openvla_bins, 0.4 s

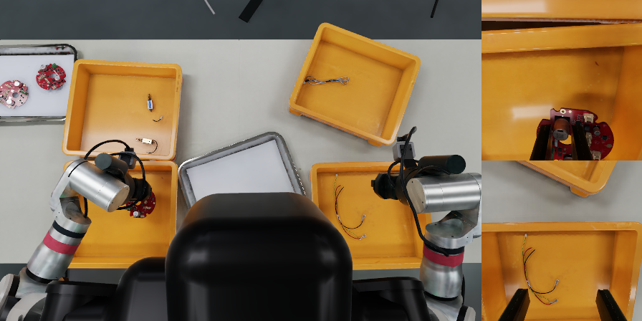R 389 60 829, 3 0 100, 100 0 -3, 65. L -305 91 908, 0 16 99, 100 -2 1, 16. Camera 998, 0 -15 -99

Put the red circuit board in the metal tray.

128 128 128 128 128 128 255 195 133 106 129 122 83 0
